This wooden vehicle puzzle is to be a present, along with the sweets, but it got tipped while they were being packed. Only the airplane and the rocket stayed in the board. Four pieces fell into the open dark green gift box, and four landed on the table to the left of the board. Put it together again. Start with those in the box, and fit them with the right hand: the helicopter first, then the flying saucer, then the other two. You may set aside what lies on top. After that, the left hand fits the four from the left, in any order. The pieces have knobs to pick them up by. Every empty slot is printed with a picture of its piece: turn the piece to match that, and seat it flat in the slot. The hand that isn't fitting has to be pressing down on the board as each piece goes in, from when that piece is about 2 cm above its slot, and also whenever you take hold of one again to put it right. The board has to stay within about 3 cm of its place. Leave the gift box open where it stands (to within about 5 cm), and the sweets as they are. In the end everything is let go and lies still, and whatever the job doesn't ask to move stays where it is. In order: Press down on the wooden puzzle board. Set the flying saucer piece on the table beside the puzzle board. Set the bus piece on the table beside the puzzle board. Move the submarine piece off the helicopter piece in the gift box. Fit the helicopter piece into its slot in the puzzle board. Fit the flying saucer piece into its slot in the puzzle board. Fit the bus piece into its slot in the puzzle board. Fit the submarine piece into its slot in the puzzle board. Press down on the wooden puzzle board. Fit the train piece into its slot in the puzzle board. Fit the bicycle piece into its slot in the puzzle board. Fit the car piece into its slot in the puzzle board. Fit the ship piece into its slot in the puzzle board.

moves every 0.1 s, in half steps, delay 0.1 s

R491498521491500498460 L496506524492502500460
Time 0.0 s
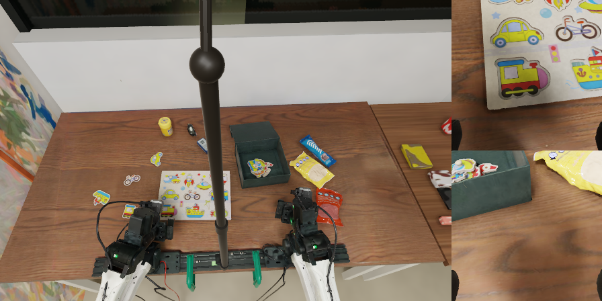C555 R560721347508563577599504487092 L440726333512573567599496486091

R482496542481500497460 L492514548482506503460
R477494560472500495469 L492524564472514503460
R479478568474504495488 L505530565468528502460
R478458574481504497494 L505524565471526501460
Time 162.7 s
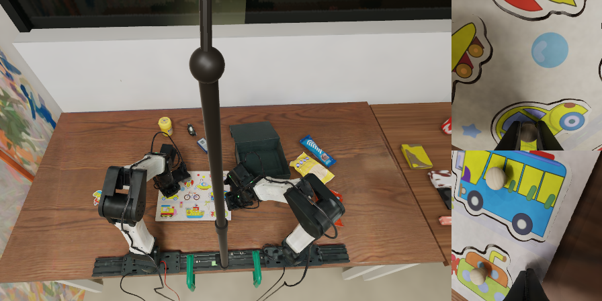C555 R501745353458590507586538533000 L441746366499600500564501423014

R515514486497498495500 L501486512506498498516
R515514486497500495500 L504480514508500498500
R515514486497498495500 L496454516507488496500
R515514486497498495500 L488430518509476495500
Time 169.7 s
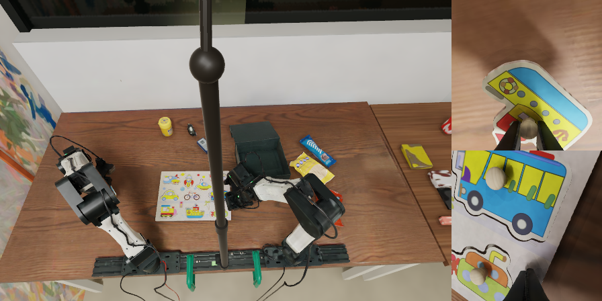C555 R501745353458590507586538533000 L381736360501600500598499480012

R515514486497498495500 L575490493503560505490
R515514486497498495500 L574490491503560503490
R515514486497498495500 L574492491503560503490
R515514486497500495500 L574492491503560503490
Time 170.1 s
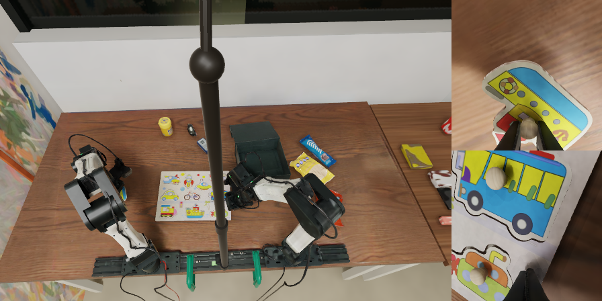C555 R501745353458590507586538533000 L392735360501600500588499452012

R515514486497498495500 L574494491503560503490
R515514486497498495500 L574494491505558503490
R515514486497498495500 L574494489505558503490
R515514486497500495500 L574494489503558503490
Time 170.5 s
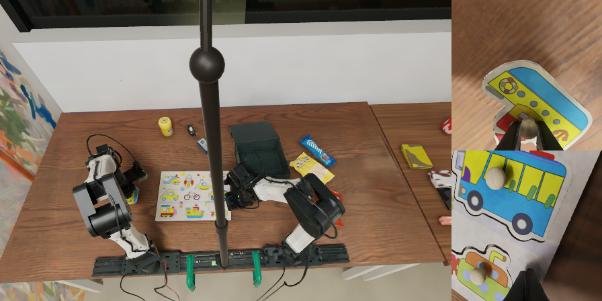C555 R501745353458590507586538533000 L404734359501600500570499428012

R515514486497498495500 L574496489502558501490
R515514486497498495500 L575498486502558501490
R515514486497498495500 L574498482502556501490
R515514486497498495500 L574496482502556501490
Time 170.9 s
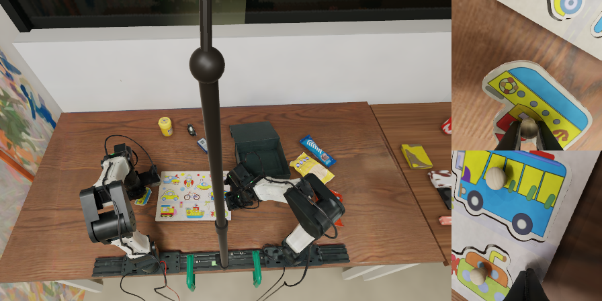C555 R501745353458590507586538533000 L416734358501600500546500411012

R515514486497498495500 L572498483502556501490
R515514486497498495500 L572500483502556501490
R515514486497498495500 L572500481500556500490
R515514486497498495500 L572498481500556500490
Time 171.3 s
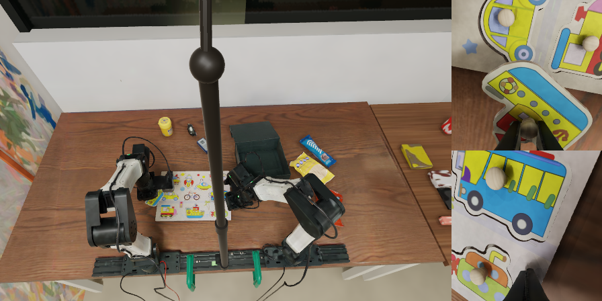C555 R501745353458590507586538533000 L428734358501600501518501402012

R515514486497498495500 L572498481502556499490
R515514486497500495500 L573498487502556499490
R515514486497498495500 L573496493502556499490
R515514486497498495500 L573496493502554499490
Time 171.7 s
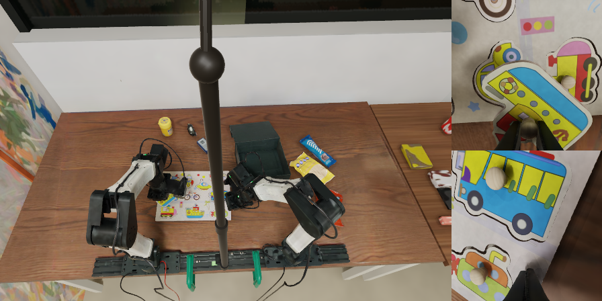C555 R501745353458590507586538533000 L440733357501600502488502401012

R515514486497498495500 L573498493502554499490
R515514486497498495500 L575496495502556499490
R515514486497498495500 L574496499502556499490
R515514486497498495500 L572496499504556499490
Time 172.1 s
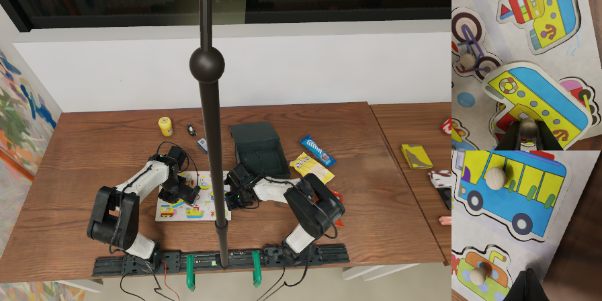C555 R501745353458590507586538533000 L452734356501600501460501408012

R515514486497498495500 L569500496504554499490
R515514486497498495500 L547498498504538499490
R515514486497498495500 L535506493502534499490
R515514486497500495500 L528512488502532499490
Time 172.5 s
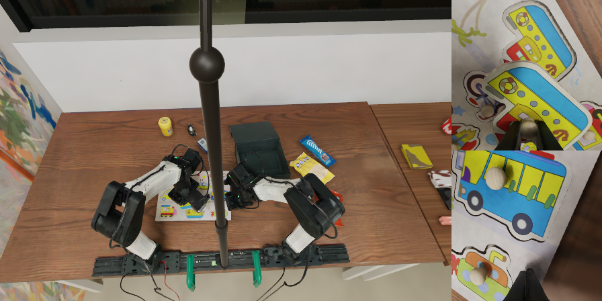C555 R501745353458590507586538533000 L461734354501600500439500420012

R515514486497498495500 L528518482500534500490
R515514486497498495500 L520520480498528501490
R515514486497498495500 L509524479496520501490
R515514486497498495500 L503528479496512501490
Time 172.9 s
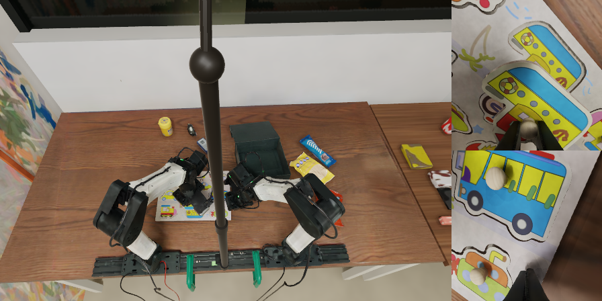C555 R501745353458590507586538533000 L465735354502600501429502429012

R515514486497498495500 L501530479496508501490
R515514486497498495500 L503530479495506503490
R515514486497500495500 L501528479495504503490
R515514486497500495500 L501526479
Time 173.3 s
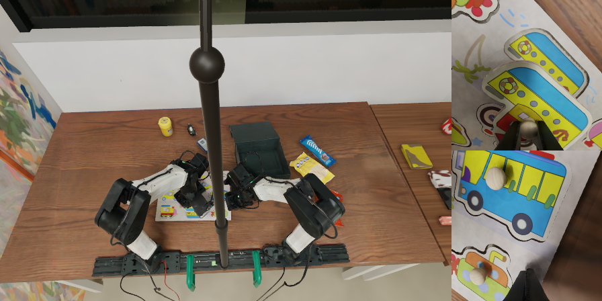C555 R501745353458590507586538533000 L466738353501600501427502432012

R515514486497498495500 L499522480
R515514486497498495500 L497518482
R515514486497498495500 L496516485
R515514486497498495500 L496514485
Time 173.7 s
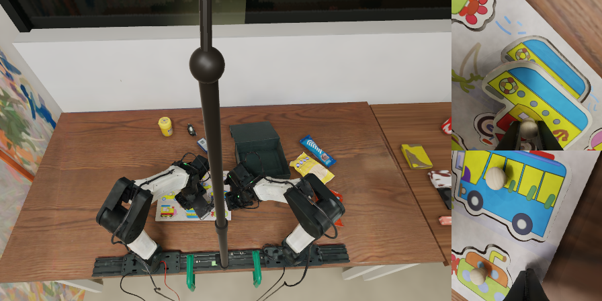C555 R501745353458590507586538533000 L467740352501600501426501432012

R515514486497498495500 L496514485
R515514486497498495500 L496512485
R515514486497498495500 L496512485
R515514486497498495500 L497508488
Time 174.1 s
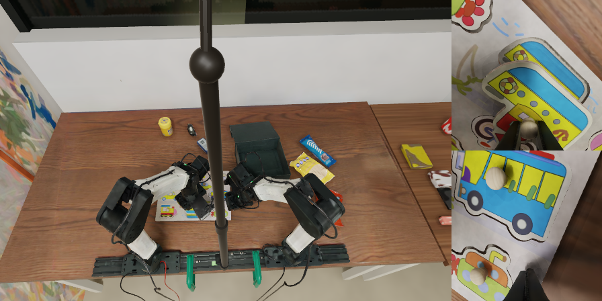C555 R501745353458590507586538533000 L466740351501600500426501432012

R515514486 L498504494
R515514486497498495500
R515514486497500495500
R515514486497498495500
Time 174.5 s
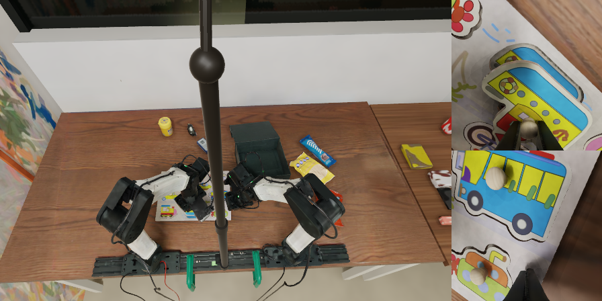C555 R501745353458590507586538533000 L466741350500600499426499432012

R515514486497498495500
R515514486497498495500
R515514486497498495500 L501506498
R515514486497498495500 L503510495
R515514486497498495500 L502514491
R515514486497498495500 L502514491
R515514486497498495500 L500514494
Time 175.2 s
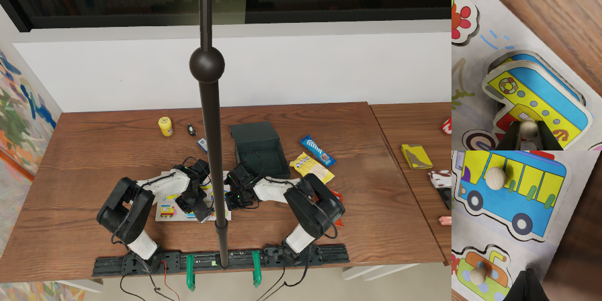C555 R501745353458590507586538533000 L467743349501600500426500433012

R515514486497498495500 L499514496
R515514486497498495500 L499510498
R515514486497498495500 L499506498
R515514486497498495500
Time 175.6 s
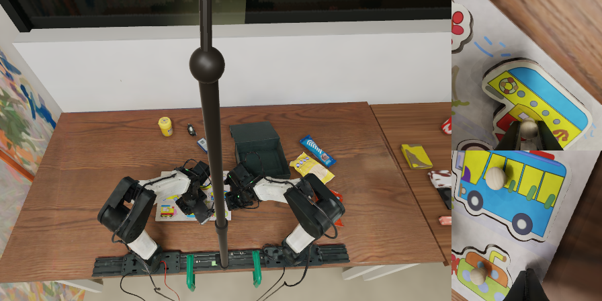C555 R501745353458590507586538533000 L467745349501600500426500433012

R515514486497498495500
R515514486497498495500
R515514486497498495500
R515514486497498495500
R515514486497498495500
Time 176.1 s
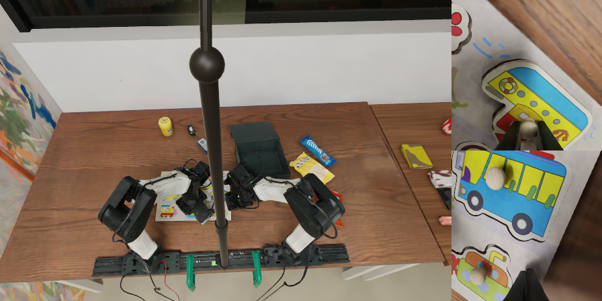C555 R501745353458590507586538533000 L467745349500600499426500433012

R515514486497498495500
R515514486497498495500
R515514486497498495500
R515514486497498495500
R515514486497498495500
R515514486497498495500 L501502502
R515514486497498495500 L501506504
R515514486497498495500 L501508504
R515514486497498495500 L500508500
R515514486497498495500 L498506501
R515514486497498495500 L498504499
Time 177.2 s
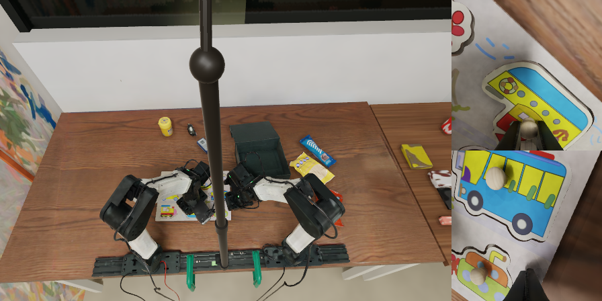C555 R501745353458590507586538533000 L467746349500600499426500433012

R515514486
R515514486497498495500
R515514486497500495500
R515514486497498495500
R515514486497498495500
R515514486497498495500
R515514486497498495500
R515514486497498495500
R515514486497498495500
R515514486497498495500
R515514486497498495500
R515514486497498495500 L501498502501502498522
R515514486497498495500 L503494503501500498522
R515514486497498495500 L506486509505500497516
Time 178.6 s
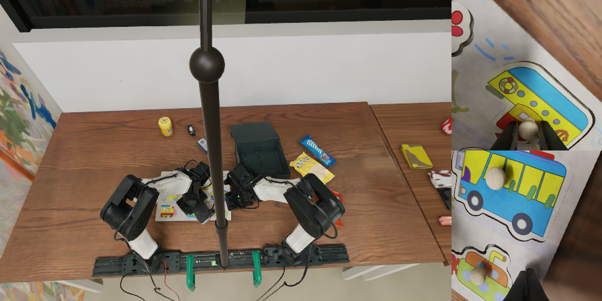C555 R501745353458590507586538533000 L467746350501600500426500433024

R515514486497498495500 L507480513505500497500
R515514486497500495500 L507452513507500494500
R515514486497498495500 L508422516509500494500
R515514486497498495500 L512422524513500493500
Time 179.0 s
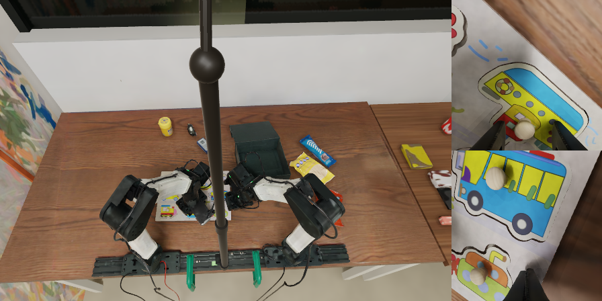C555 R501745353458590507586538533000 L466745348499600497426498433032

R510508491499500496500 L502416539518490489500
R503502497499500498500 L474420534513480493500
R500500500500500500500 L461420533513474493500
R496470507503500503500 L453434535514470492500
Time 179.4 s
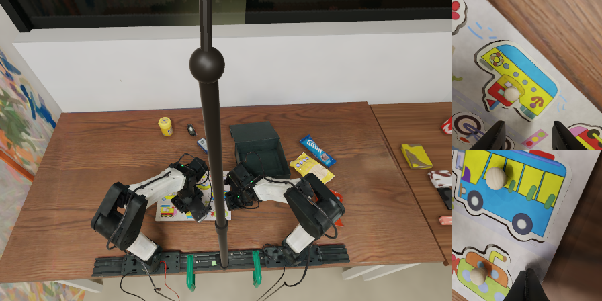C555 R501745353458590507586538533000 L462737348499600497430497429032

R491442513507500504500 L443450526511466495500
R483420521510500508500 L441462518507466496500
R473392532516500514500 L440460522509466495500
R467368538519500518500 L437454529514464496500
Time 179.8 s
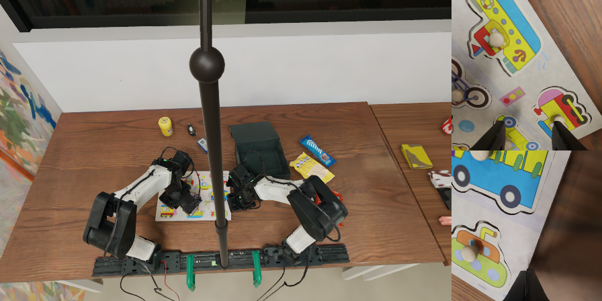C555 R504743350462593503589535531000 L452732350500600498444499417032

R469370533519498518500 L442450532514466496500
R474380528516498514532 L436450532514466496500
R482390517511498510532 L428448534514464498500
R482404517509498510519 L438450531516470498500
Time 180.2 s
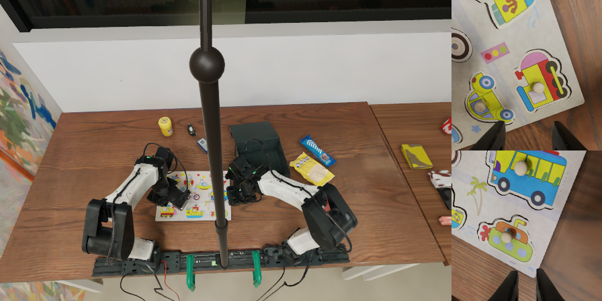C555 R504730351463593503589535531021 L441729351500600498462498408032

R477422523514498513500 L436454532512470499500
R477438523514498515500 L427458530508466500500
R480448520514498515500 L435462530508470500500
R478448520514498515500 L437464527508472500500
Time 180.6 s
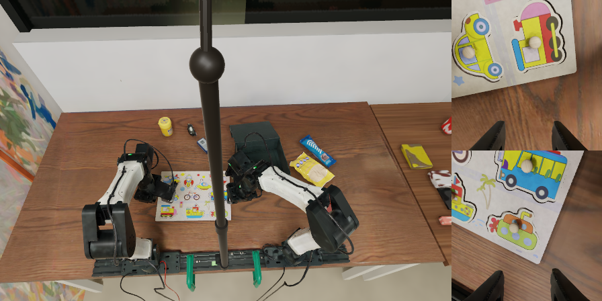C555 R504726351464593502589534530031 L430726352501600499481499402032

R478448520514498515500 L438464525508474500500
R478450520514498515500 L436460525509474502500
R481458515511498511500 L455466524509482502500
R488476509508498506500 L460470521507484502500
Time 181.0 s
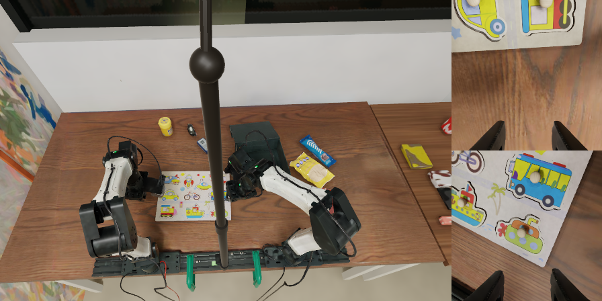C555 R502722353460592506588536532031 L420724354501600499497499400032

R495490503 L463474516506484500500
L463474516506484500500
L467474515507486502500
L472474518507488502500
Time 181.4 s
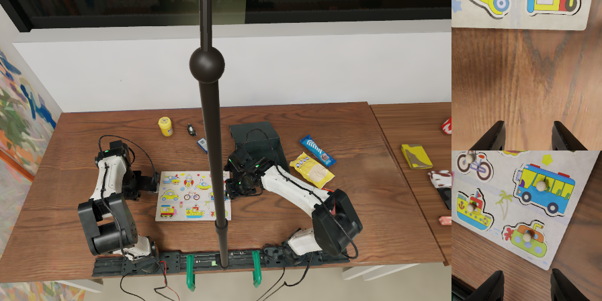C555 R502720353459591508587537532031 L416723353501600498505498400032

L472474518507488502500
L471476516507488502500
L471476516507488502500
L475476515507490502500
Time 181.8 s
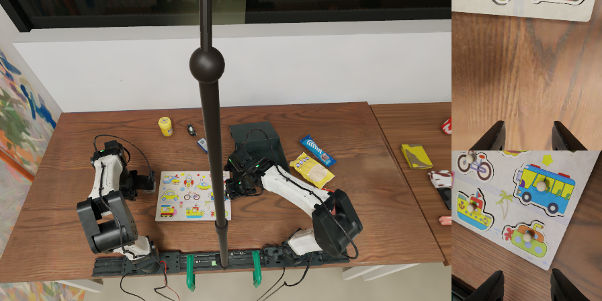C555 R502720353459591508587537533031 L413723353502600498510498401032

L482474517507492502500
L486474516507494502500
L486476518507496502500
L486476516507496502500
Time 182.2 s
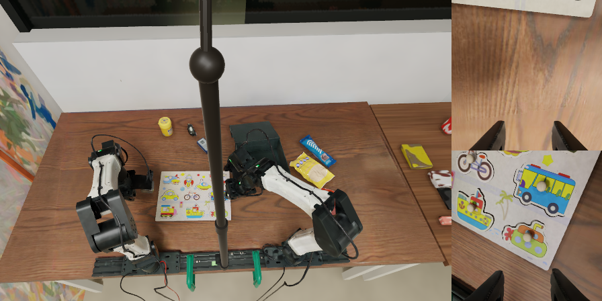C555 R502720353459591508587537533031 L411723353502600498512497401032

L488476516507496502500
L491480513507498502500
L496490507
L499494502
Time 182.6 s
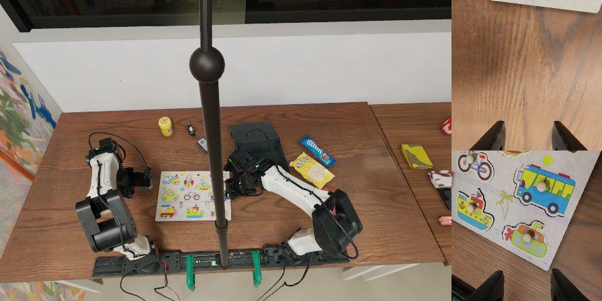C555 R502720354459591508587537533031 L410721355501600500513500401032

L499496502
L501496502
hold
hold
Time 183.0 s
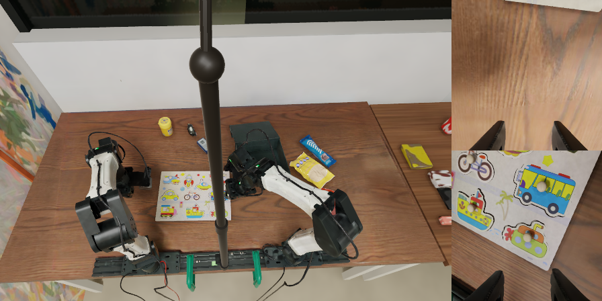C555 R502720354459591508587537533031 L410720355501600500513500401032

hold
hold
hold
hold
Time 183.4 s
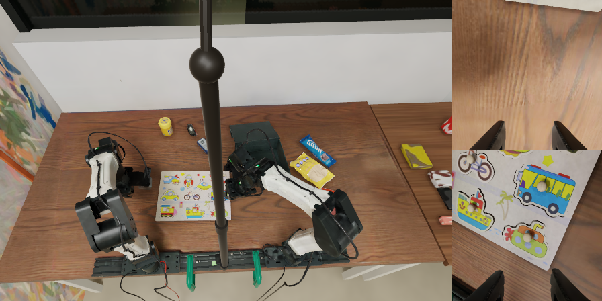C555 R502720354459591508587537533031 L410720355501600500513500401032

hold
hold
hold
hold
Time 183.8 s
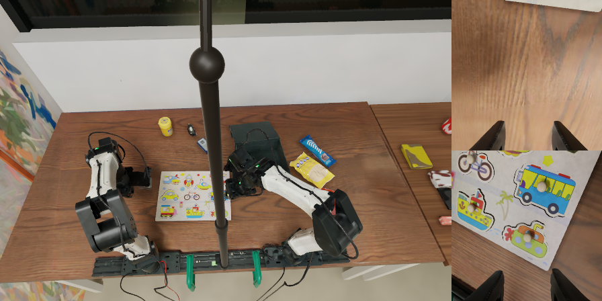C555 R502720354459591508587537533031 L410720355501600500513500401032

hold
hold
hold
hold
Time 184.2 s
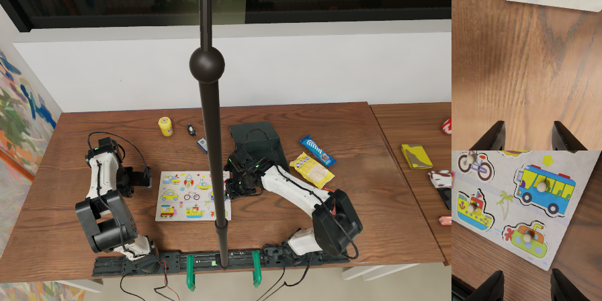C555 R502720354459591508587537533031 L410720355500600501513501401032

done
